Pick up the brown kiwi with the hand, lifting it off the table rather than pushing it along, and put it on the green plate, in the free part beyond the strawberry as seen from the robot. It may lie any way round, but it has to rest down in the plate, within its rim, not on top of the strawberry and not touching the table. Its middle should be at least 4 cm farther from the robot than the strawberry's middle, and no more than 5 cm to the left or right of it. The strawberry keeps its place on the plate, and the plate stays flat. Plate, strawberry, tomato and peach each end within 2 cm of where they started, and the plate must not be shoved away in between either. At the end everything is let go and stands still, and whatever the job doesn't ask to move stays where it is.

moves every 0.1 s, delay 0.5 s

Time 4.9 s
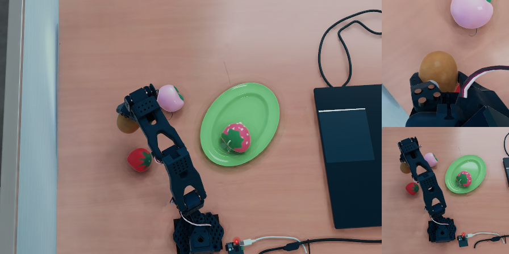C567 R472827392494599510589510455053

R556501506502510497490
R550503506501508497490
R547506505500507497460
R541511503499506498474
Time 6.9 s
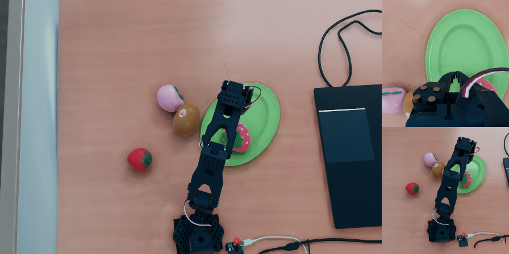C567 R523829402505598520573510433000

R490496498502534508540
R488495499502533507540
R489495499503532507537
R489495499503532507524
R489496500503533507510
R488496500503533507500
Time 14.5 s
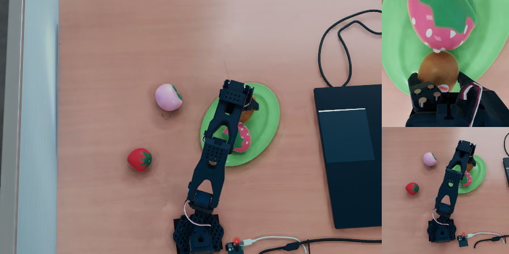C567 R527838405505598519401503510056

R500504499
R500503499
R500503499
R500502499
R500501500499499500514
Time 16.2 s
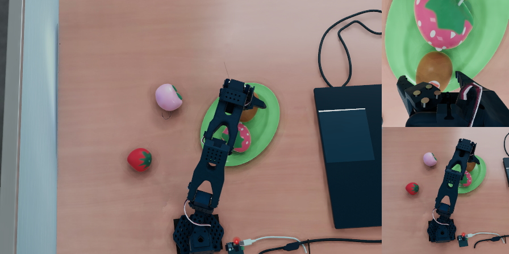C567 R527830403505598520400504509070

R473492490501488500500
R485495495501493500500
R494496499502498500500
R498496500
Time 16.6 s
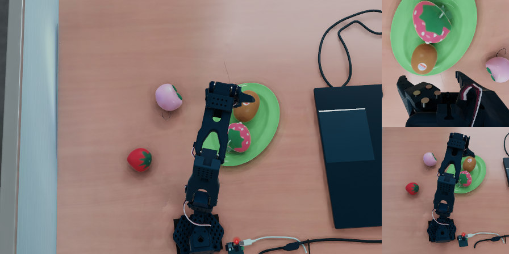C567 R514818397503596527400505493070

R498495500
R498496501
R497496501
R498497500
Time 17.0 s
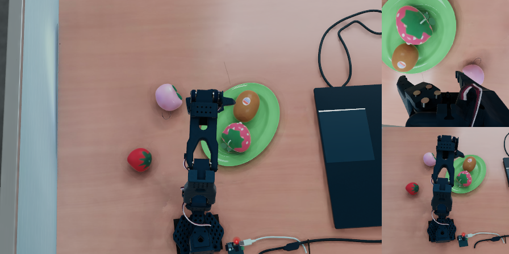C567 R508817394500597526402505483070

R499498500
hold
hold
hold
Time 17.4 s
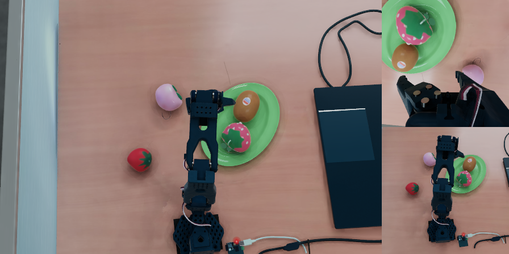C567 R508816394500596527402505483070

hold
hold
hold
hold
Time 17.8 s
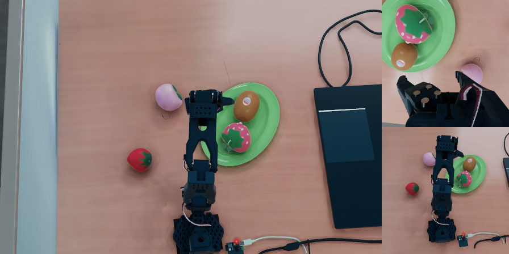C567 R507816394500596528402505482070

hold
hold
hold
hold
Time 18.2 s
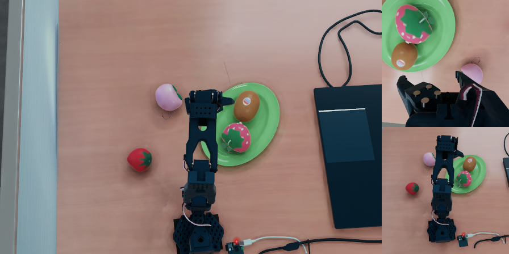C567 R507816394500596528402505482070

hold
hold
hold
hold
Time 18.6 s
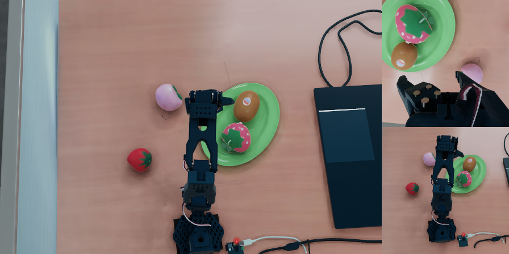C567 R507816394500596528402505482070

done
